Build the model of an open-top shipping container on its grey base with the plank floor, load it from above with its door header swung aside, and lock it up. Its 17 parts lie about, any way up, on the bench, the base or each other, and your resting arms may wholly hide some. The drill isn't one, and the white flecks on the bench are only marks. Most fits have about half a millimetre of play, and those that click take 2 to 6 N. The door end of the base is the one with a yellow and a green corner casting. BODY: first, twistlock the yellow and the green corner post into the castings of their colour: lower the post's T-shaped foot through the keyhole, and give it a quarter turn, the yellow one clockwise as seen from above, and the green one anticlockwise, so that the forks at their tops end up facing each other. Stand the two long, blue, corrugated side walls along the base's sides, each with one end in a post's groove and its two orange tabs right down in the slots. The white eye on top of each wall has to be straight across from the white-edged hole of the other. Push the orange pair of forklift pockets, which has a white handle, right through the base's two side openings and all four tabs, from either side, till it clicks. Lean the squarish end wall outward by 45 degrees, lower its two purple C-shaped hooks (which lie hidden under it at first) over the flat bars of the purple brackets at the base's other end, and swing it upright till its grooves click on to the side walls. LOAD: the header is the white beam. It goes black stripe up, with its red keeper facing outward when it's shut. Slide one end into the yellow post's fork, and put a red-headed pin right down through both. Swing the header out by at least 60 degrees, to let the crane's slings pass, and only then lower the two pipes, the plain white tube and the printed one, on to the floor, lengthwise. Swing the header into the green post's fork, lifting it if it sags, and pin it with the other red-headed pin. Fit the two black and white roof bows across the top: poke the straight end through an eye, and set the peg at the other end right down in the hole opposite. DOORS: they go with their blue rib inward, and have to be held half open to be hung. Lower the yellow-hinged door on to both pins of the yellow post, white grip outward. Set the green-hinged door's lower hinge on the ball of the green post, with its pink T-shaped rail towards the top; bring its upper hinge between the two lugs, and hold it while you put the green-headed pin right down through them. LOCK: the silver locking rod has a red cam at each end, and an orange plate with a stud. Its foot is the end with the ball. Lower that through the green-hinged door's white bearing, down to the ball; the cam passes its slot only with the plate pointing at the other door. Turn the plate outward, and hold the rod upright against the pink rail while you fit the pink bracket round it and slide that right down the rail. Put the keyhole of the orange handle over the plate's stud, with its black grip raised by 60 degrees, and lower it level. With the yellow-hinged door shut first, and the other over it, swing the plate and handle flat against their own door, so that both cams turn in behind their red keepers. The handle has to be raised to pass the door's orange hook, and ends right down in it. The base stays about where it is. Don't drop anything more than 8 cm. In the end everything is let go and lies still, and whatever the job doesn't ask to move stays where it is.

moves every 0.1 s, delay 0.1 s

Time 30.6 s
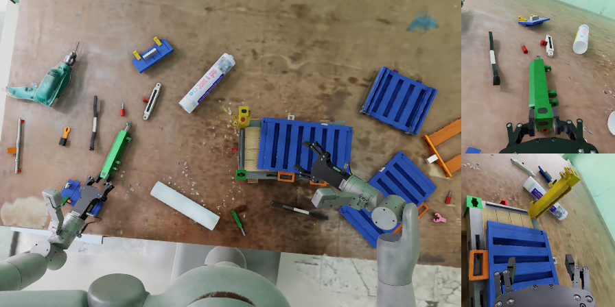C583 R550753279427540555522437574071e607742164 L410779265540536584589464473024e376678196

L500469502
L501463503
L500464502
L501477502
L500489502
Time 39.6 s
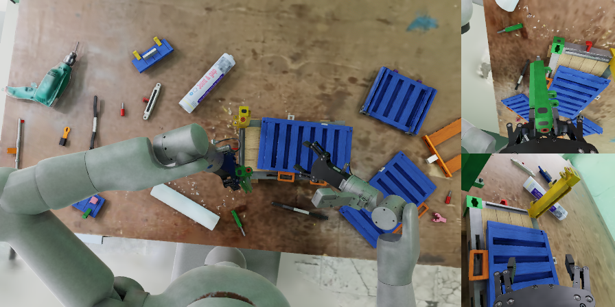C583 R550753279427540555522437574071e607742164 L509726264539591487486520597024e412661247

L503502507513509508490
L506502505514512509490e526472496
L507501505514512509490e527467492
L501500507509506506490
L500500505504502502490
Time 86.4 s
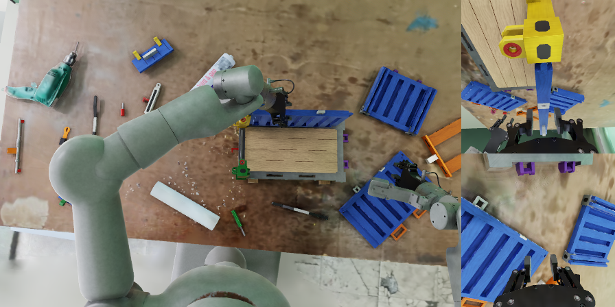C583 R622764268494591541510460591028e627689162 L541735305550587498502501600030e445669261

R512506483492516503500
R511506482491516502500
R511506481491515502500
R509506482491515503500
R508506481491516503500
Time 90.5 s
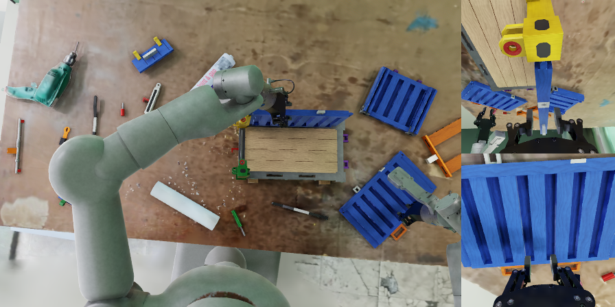C583 R632779241500600500573500568028e628690164 L541735305550587498502501600030e445669261

R499507501
R500506501
R500507501
R499507501
R499507500
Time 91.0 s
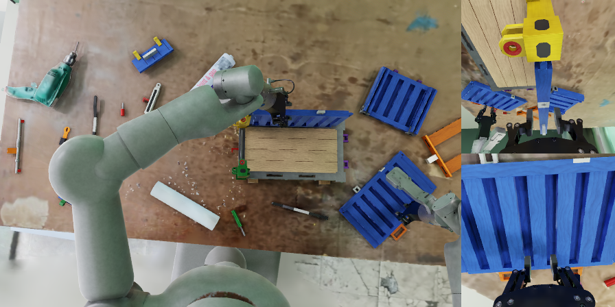C583 R632782241500600500573500568028e628691165 L541735305550587498502501600030e445669261

R500507500
R500507501
R500507501
R499506501
R499505500
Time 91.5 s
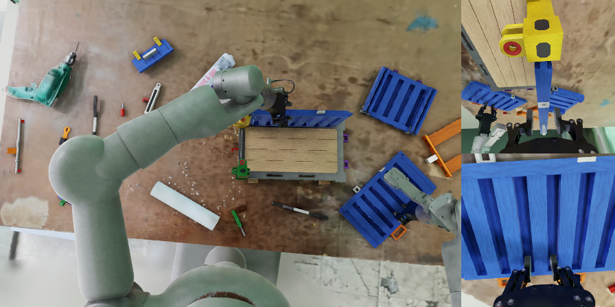C583 R632785241500600500573500568028e628691166 L541735305550587498502501600030e445669261

R499504501
R500504501
R500504501
R500503501500500500494
R499501501500500500494
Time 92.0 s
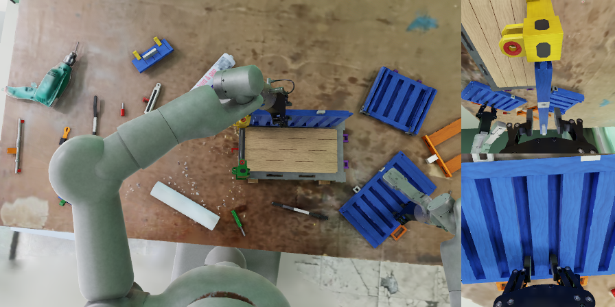C583 R632786241500600500573500568027e628692166 L541735305550587498502501600030e445669261

R499501501500500500474
R500501501500500500477
R500501501500500501480
R499501501500500500480
R500500500500500500480
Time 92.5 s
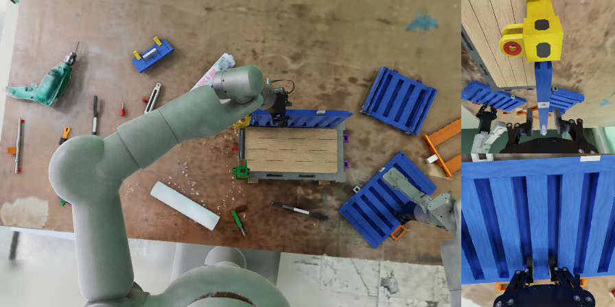C583 R632786241500600500573500568021e628692166 L541735305550587498502501600030e445669261

hold
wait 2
R500496500
R500492500
R501480501
R502469503
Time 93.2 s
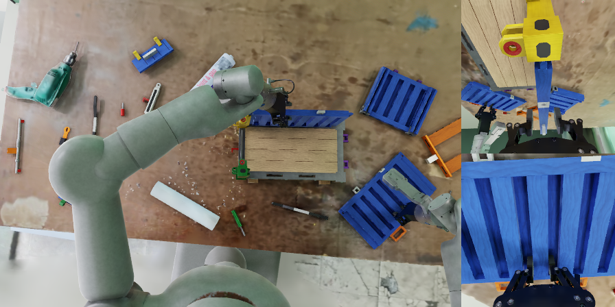C583 R632784240499600499573502568021e628691165 L541735305550587498502501600030e445669261

R502465504
R502465504
R502478504
R501490504
R500497502
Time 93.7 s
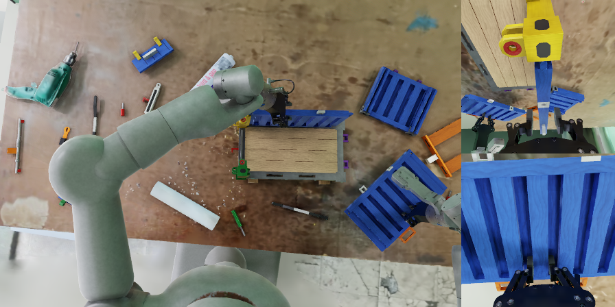C583 R632772241499600499573501568021e628690163 L541735305550587498502501600030e445669261

R501498502
R501498502
R501498502
R501498502
hold
hold
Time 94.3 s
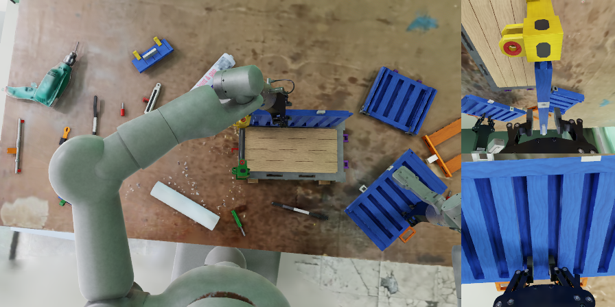C583 R632771241500600500573500568021e627689162 L541735305550587498502501600030e445669261

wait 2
R516500503505498495490
R531499506509495490490
R524500501506497492490
R521498503507496493490
R525495509510493490490
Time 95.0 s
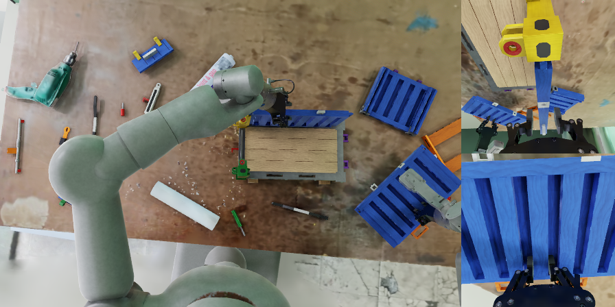C583 R642770245512598513568483572021e626687158 L541735305550587498502501600030e445669261

R526491512512492489490
R521488515512491490490
R515485518512491492490
R511484521513491493490
R504482525514490494490
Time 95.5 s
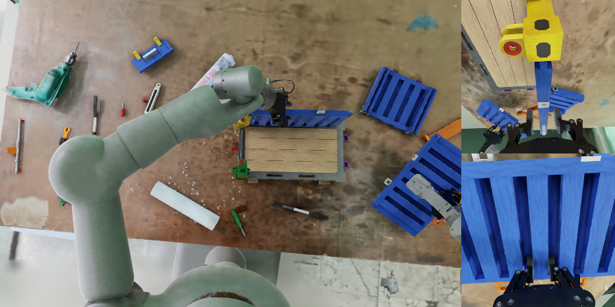C583 R652763255524589538550455574021e625685152 L541735305550587498502501600030e445669261

R498481526513489494490
R490480528514488496490
R485480529514488497490e498494497
R481482526512489499490e499494499
R478486523510490500490
